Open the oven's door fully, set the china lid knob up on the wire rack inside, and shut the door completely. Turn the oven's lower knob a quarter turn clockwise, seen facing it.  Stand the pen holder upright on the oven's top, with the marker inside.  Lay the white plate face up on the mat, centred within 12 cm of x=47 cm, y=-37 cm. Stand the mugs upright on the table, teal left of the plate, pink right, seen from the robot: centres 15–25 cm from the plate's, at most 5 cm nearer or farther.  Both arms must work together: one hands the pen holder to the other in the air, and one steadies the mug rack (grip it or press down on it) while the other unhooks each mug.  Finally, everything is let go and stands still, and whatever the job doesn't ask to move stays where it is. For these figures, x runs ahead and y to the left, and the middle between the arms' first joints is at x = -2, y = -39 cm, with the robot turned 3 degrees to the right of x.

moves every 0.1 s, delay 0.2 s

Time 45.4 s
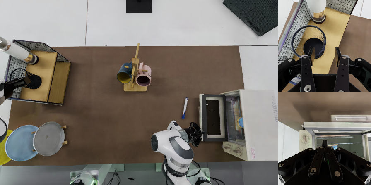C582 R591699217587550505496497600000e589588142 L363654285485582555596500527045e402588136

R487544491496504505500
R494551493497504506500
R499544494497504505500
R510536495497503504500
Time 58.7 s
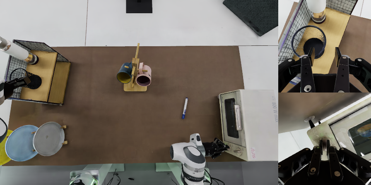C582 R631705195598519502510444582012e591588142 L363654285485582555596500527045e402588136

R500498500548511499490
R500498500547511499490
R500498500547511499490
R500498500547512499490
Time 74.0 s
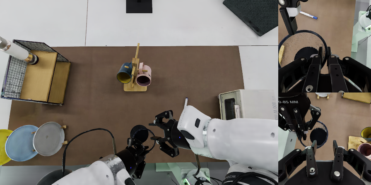C582 R508630229444582493486499599045e616588135 L507638209556582509516500401011e398589108

R483516501
R484516500 L498501501
R486515499 L497501501
R487514499 L498500500
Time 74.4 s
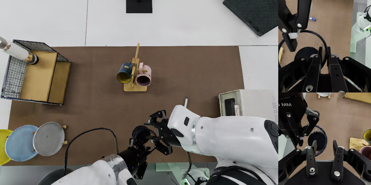C582 R505633230444582493485499599045e613587136 L508638209556582508515499401011e398588109

R487514499
R487514499
R488513498
R489512498
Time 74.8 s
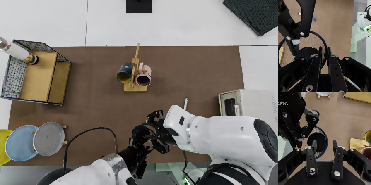C582 R503636229444582493485499599045e612587137 L508638209556582508515500401011e399588109

R489510498
R490509498
R491507499
R492507499499500500460
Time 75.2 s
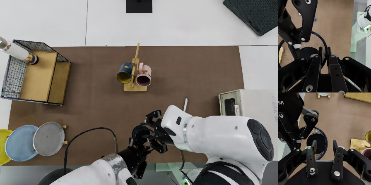C582 R503637229444582492485499599045e612587137 L508638209556582508515500401011e399588109

R492506499499500500460
R492506499499500500460
R493506499499500500468
R495504499500500500477
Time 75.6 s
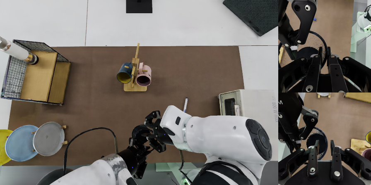C582 R502638229444582492485499599022e611587137 L508638209556582508515500401011e399588109

R497502499500500500487
R500499498500500500490 L499502501
R501498498500500501490 L499502501
R501497498500500501490 L500502501
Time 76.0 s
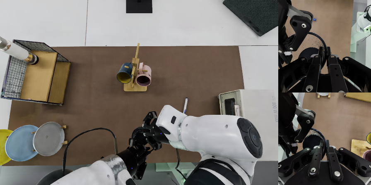C582 R500640230444582492485499599009e610587138 L508638209556582508515500401010e398588108

R502497498 L500502501
R502497498 L500502501
R502497498 L500502501
R502497498 L500502501
R502497498 L500502501
R501497498 L499502501
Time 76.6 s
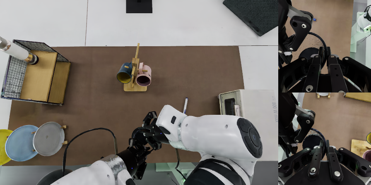C582 R500640230444582492486499599009e610587138 L508638209556582508515500401010e398588108

R501497498 L499502501
R501498498 L499502501
R501498498 L499503501
R501498499 L499503501
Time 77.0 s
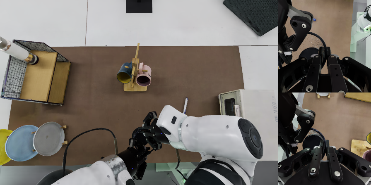C582 R500639229443582492486499599009e610587137 L508638209556582508514500401010e398588108

R501498499 L499503502
R501498499 L499503502
R500498499 L499503502
R500498499 L499503502
L499503502
L499503502
L498503502
L498503502500499500535
L498504502500499500535
L499503502500499500533
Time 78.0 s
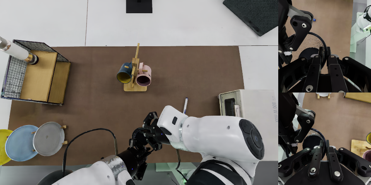C582 R500639229443582492485499599009e611587137 L508637209557582508515500401012e398589108

R502505502 L501499501501500500523
R502508504 L501498500501500500514
R502508504 L500498502501500500505
R501508503 L499498503
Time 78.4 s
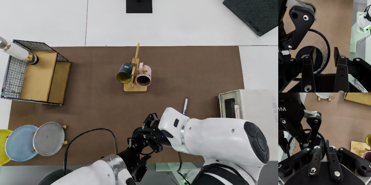C582 R500637228442581492485498599008e612587137 L508639209556582508515499401045e398589108

R501507503 L499497503
R500506503 L499497502
R500504503 L500498501
R499502503 L501498499
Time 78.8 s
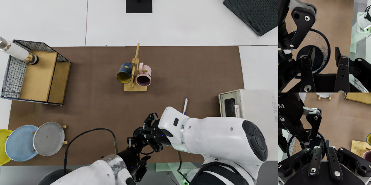C582 R501638228443582492485499599008e611587137 L508639210557582509516499401045e398588108

R498501503 L502498497
R498500503 L503498497
R498499503 L500494496
R499499503 L497489496
